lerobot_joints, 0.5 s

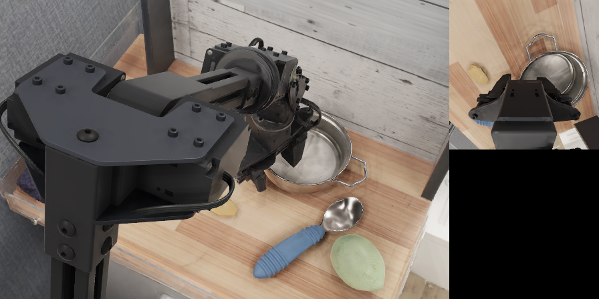R joints 3 22 18 -2 45 -63, 344 9 27, 10 -3 -99, 91 -40 10, 40. Camera -7 -115 606, 50 26 -83, 46 -89 0
{"j1.pos": 3.0, "j2.pos": 22.3, "j3.pos": 18.3, "j4.pos": -2.2, "j5.pos": 45.4, "j6.pos": -63.3, "grip.pos": 72}

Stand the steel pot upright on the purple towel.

{"j1.pos": 2.9, "j2.pos": 22.3, "j3.pos": 18.6, "j4.pos": -2.2, "j5.pos": 45.4, "j6.pos": -63.3, "grip.pos": 62}
